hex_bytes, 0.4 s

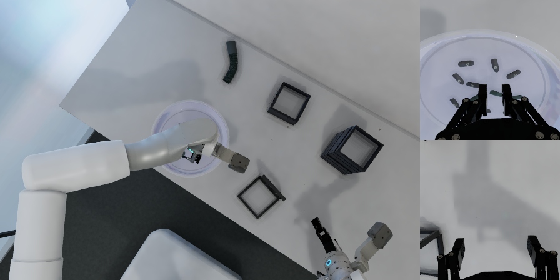R 310 1061 -109, 8 93 37, 63 24 -74, 72. L -23 1115 120, 0 100 0, -41 0 -91, 17. Camera 1158, 0 99 13, 100 0 0

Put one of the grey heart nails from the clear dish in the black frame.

80080080080080080000087781388A7F48025F0C79
